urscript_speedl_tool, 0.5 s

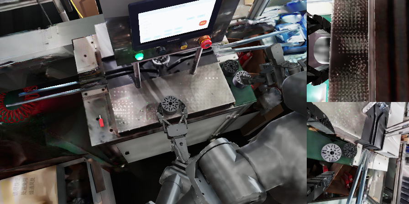R 437 963 538, -32 79 52, 86 1 51, 105. L 71 972 390, -20 0 98, -98 -1 -20, 74. Camera 1423, 0 93 38, 100 0 0

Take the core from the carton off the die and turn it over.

speedl(in_tool([0.000, 0.000, 0.000, 0.00, 0.00, 0.00]), a=5) # right
rq_move(0) # right
speedl(in_tool([0.013, 0.000, -0.004, -0.01, 0.02, 0.00]), a=5) # left
rq_move(41) # left
